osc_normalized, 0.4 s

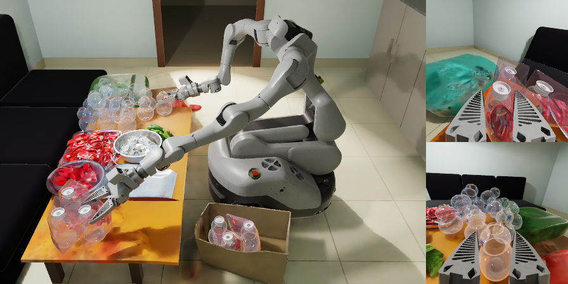R 584 -485 405, 92 -22 -33, -23 -97 0, 96. L 850 498 441, 83 31 -47, 43 -89 17, 82. Camera 482 1571 1470, -8 -82 -56, -99 10 0

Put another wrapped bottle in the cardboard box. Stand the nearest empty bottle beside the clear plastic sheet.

[0.000, 0.000, 0.000, 0.000, 0.000, 0.000, -0.23, 0.003, 0.002, 0.001, 0.003, -0.006, -0.005, -0.01]
